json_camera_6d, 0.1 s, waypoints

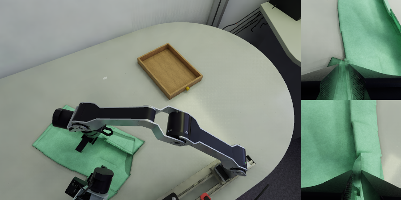R -214 135 698, -15 34 93, 49 -79 37, 12. L -224 302 651, -36 6 93, 49 -84 24, 16. Camera 733, 0 -50 -87
{"right": {"position": [-0.214, 0.135, 0.698], "rotation": [-0.859, -0.510, 0.046, 0.489, -0.791, 0.368], "gripper": 0.012}, "left": {"position": [-0.224, 0.302, 0.651], "rotation": [-0.794, -0.543, -0.275, 0.489, -0.838, 0.244], "gripper": 0.016}}

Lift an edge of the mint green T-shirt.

{"right": {"position": [-0.210, 0.143, 0.707], "rotation": [-0.859, -0.506, 0.078, 0.497, -0.786, 0.367], "gripper": 0.030}, "left": {"position": [-0.224, 0.302, 0.651], "rotation": [-0.791, -0.546, -0.276, 0.492, -0.836, 0.244], "gripper": 0.000}}
